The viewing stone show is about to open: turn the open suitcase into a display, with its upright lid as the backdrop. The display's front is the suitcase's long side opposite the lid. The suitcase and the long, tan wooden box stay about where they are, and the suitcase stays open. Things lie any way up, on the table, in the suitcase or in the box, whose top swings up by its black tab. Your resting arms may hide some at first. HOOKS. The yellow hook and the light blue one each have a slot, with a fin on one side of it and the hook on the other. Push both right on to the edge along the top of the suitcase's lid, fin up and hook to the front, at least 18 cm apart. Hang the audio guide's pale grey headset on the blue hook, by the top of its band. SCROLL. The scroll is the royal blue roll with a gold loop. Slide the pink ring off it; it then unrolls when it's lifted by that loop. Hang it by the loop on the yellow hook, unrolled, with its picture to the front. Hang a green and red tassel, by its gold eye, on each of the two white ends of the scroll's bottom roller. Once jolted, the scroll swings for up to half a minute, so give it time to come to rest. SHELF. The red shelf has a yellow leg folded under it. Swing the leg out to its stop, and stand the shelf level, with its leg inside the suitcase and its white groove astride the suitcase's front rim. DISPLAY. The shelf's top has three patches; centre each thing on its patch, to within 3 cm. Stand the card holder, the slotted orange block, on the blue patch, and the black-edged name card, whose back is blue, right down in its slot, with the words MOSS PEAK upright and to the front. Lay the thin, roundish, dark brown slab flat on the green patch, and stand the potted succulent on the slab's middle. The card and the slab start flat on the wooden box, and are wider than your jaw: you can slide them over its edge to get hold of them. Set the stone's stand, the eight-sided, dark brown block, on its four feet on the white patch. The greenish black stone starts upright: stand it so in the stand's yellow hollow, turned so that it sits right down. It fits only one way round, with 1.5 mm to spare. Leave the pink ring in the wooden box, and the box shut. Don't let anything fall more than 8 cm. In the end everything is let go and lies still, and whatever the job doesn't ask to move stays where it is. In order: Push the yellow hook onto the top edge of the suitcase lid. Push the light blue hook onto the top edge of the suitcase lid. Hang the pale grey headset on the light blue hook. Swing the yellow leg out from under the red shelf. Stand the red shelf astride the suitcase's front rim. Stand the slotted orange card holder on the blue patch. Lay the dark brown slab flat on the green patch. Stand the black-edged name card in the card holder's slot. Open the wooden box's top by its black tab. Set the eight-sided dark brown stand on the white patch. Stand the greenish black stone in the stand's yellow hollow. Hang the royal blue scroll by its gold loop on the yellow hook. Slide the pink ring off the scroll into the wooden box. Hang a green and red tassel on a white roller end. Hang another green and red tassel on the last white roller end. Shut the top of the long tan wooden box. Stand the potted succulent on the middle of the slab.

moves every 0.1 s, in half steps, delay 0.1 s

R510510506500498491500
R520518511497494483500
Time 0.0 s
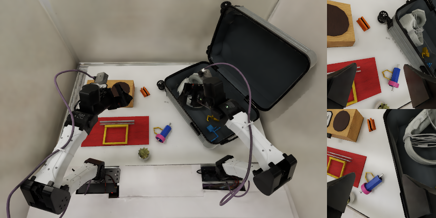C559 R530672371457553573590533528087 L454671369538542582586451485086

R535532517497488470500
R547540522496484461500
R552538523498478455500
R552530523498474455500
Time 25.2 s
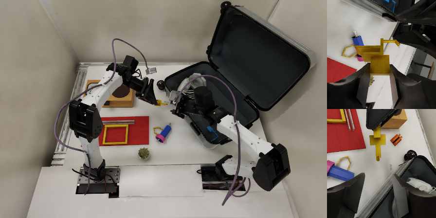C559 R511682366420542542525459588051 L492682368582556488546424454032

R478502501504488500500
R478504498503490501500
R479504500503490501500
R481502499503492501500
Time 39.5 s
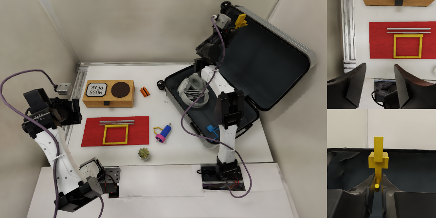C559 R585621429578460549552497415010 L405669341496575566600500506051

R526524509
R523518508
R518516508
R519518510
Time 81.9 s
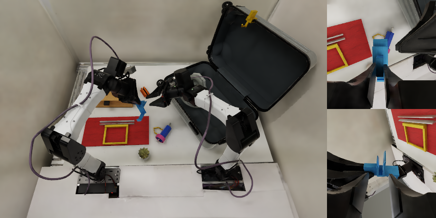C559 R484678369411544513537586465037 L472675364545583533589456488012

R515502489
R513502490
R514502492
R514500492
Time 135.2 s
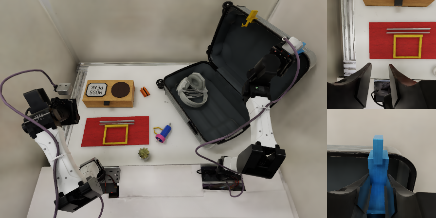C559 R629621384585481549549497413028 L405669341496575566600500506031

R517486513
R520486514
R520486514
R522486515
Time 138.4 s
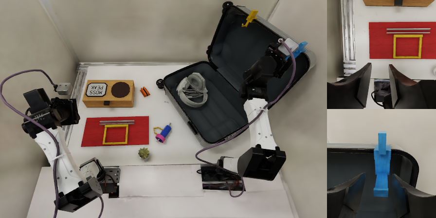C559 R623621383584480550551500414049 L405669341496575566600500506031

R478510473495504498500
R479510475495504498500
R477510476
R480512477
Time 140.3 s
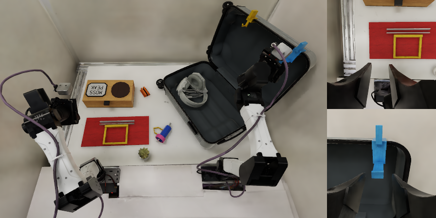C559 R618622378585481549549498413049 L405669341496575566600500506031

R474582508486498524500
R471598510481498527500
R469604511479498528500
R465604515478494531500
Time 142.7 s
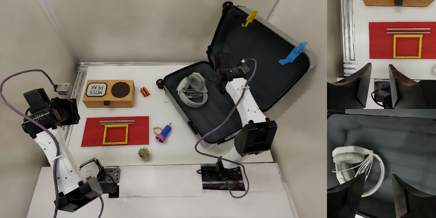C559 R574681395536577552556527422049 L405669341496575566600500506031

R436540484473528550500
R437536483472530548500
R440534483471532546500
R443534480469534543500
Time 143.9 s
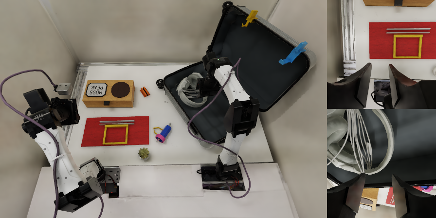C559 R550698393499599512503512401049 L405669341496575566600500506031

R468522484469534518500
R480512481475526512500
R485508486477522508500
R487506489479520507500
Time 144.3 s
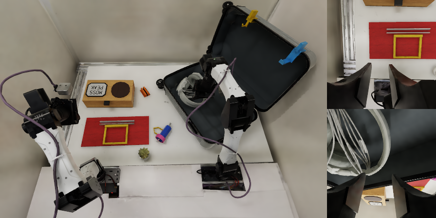C559 R546701393492600503491503400049 L405669341496575566600500506031

R487510489479520507500
R486516487476520507500
R487516485476520507500
R488512486478518506500
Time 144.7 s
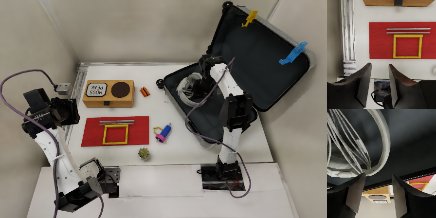C559 R544703393489599499484497401049 L405669341496575566600500506031

R491506484481514504500
R496502484485512502500
R498500485487508501500
R500500484486508499500
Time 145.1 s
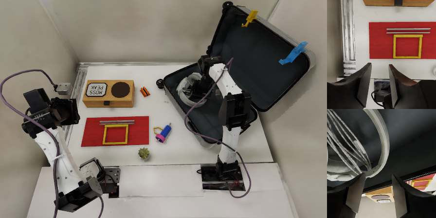C559 R543704394487599497481495402049 L405669341496575566600500506031

R500500484487506498500
R500500484487506498500
R501502486488504500500
R501502486490502499500
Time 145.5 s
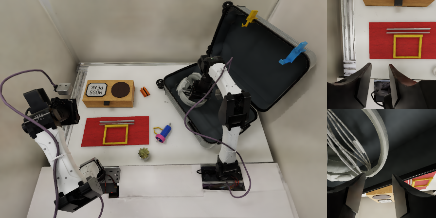C559 R542703393487599495479492403049 L405669341496575566600500506031

R503502489493502499500
R503500494
hold
hold
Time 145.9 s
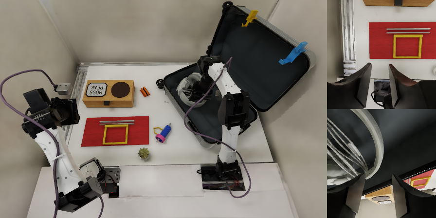C559 R543704391488599491478488403049 L405669341496575566600500506031

R502498503
R500498504
hold
hold
hold
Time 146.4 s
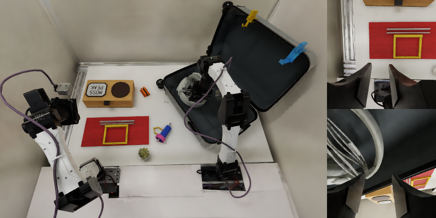C559 R543703391488599491478489403049 L405669341496575566600500506031

hold
R504480495505494493500
R507458489510488485500
R509458488512484477500
R509466483511482471500
R509488483506482469500
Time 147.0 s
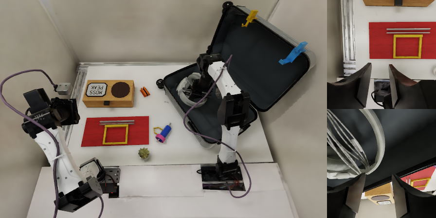C559 R542700391494600494481493402049 L405669341496575566600500506031

R512502489502486471500
R512512493501488474500
R514520497499490478500
R511526499498492480500
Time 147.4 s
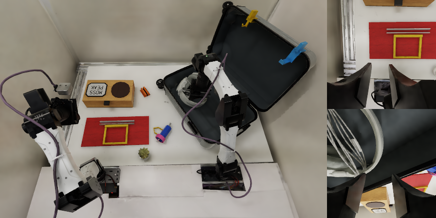C559 R542700390504600496485496401049 L405669341496575566600500506031

R509528500496492481500
R508526498496492481500
R506524499499492482500
R508518498498494485500
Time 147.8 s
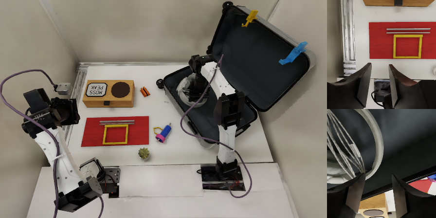C559 R542704390509599494488495401049 L405669341496575566600500506031

R509510500500494488500
R509508500501496490500
R509506500500496491500
R508506498500496491500
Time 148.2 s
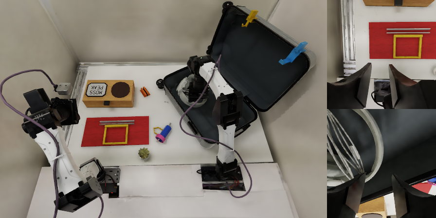C559 R542704390511599494488495401049 L405669341496575566600500506031

R506506499501496493500
R506504499501496493500
R503502498
R503502498
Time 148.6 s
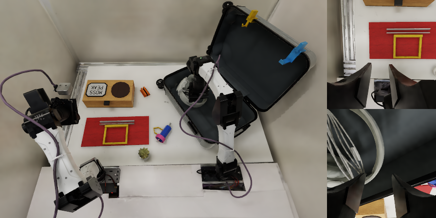C559 R543705391515599495489496401049 L405669341496575566600500506031

hold
hold
hold
hold
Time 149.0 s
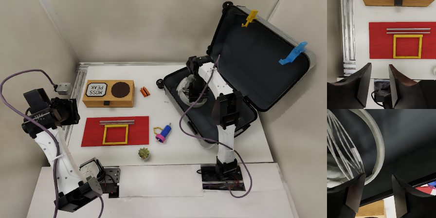C559 R543705391515599495490496401049 L405669341496575566600500506031

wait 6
R505510497497502502500
R511520499494502506500
R513534499493502508500
R511540503494502510500
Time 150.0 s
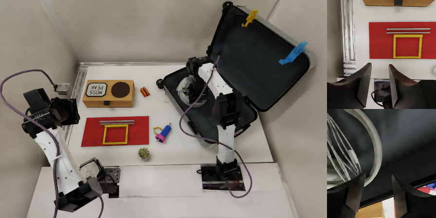C559 R544707389516598491491493401049 L405669341496575566600500506031

R509544511499502510500
R504538516503502510500
R501532518506502510500
R499520519507502508500
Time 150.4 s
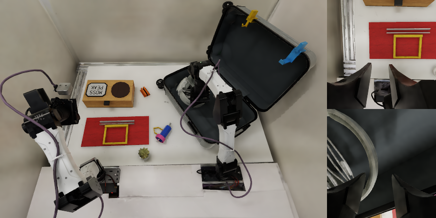C559 R546714387515598487491488401049 L405669341496575566600500506031

R500512521508502507500
R499510519508504507500
R500514516507504508500
R501516513506504506500
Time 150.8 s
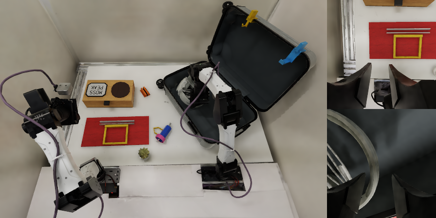C559 R546717387514598487492488401049 L405669341496575566600500506031

R500512516508504507500
R502510515508504507500
R503502517508504507500
R499494519508504507500
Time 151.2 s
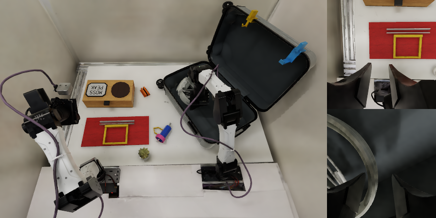C559 R546720387514598487491488401049 L405669341496575566600500506031

R499488519508504507500
R499488519508504507500
R498488517508504507500
R500488516507502505500
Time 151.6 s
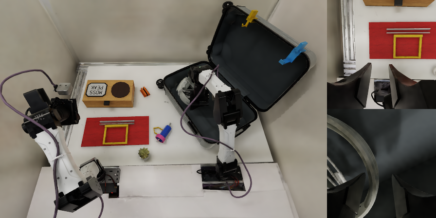C559 R546721388513598488491489401049 L405669341496575566600500506031

R498488513506502503500
R498488508
R497488506
R498490505
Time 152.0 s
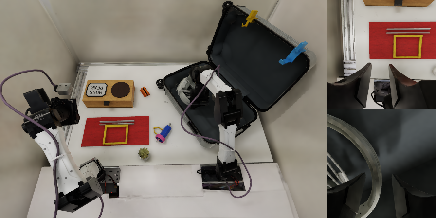C559 R546720389512599489490490401049 L405669341496575566600500506031

R498490505
R498490505
R498490504
R499490503
R499492503
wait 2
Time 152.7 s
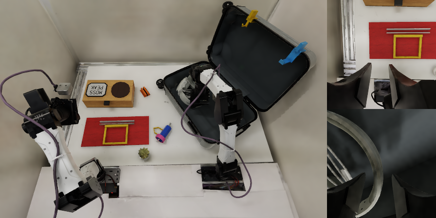C559 R546719390511599491490492401049 L405669341496575566600500506031

R501504497
R502504496
R502504496
R500504496
R501504497
R502504496
R501504497
R501504497
R501504497
R501504497
R501504497
R501504497
R501504497
R501504497497500499460
R501504497498500501460
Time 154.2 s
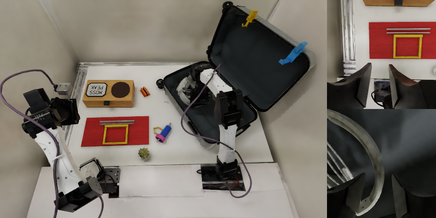C559 R546719390511599491490492401037 L405669341496575566600500506031

R501504497498500501463
R500504500500498500486
R499504503500500500487
R498504505503500501487
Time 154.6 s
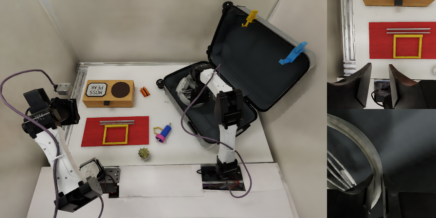C559 R546719389511599489490490401013 L405669341496575566600500506031

R498504505
R498504505
R498504505
R498502505
R498500505
R498500505
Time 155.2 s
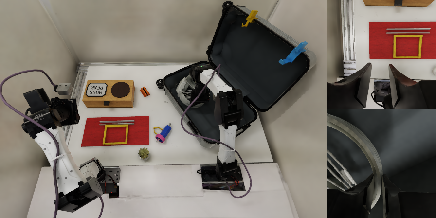C559 R546719389511599490490491401013 L405669341496575566600500506031

hold
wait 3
R500480500
R501464497
R503436498
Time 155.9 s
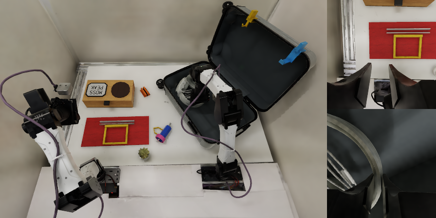C559 R546719389511599490490491401013 L405669341496575566600500506031

R505410497502498499490
R522394490504492495490
R540392477504486491490
R563398462507474484490
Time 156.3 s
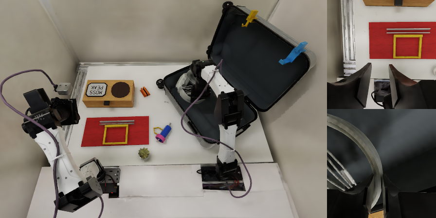C559 R547710390512599491492492401013 L405669341496575566600500506031

R581392456514466480490
R582390465523458480490
R576400468527454478490
R567418476524452477490
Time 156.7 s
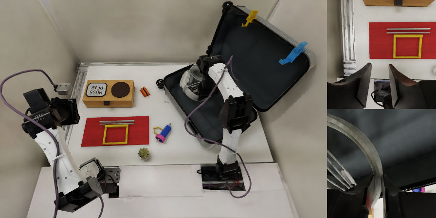C559 R556696385519598502508500400013 L405669341496575566600500506031

R558434485524450477490
R553438500527452478490
R549436509532452480490
R546430516536452478490
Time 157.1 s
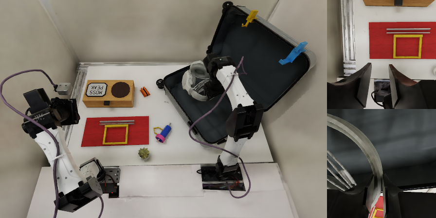C559 R563689381525596514531505405013 L405669341496575566600500506031

R543426519537454477490
R541424523539454476490
R540424526538456474490
R540424526539458471490
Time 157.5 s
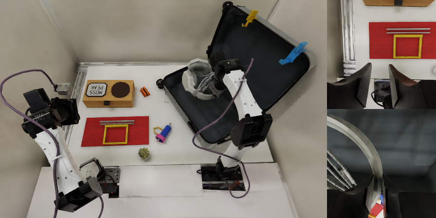C559 R569681381528591531553513416013 L405669341496575566600500506031

R541420527541460470490
R540418526542462469490
R541414527541462467490
R539410528543464466490
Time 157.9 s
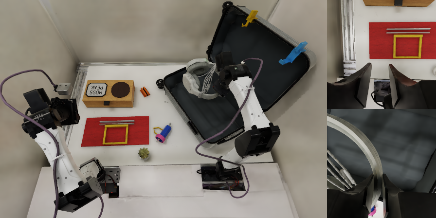C559 R574674381531582548570513430013 L405669341496575566600500506031

R537406529544466464490
R537406529543468462490
R538402527545470461490
R538396527545474458490
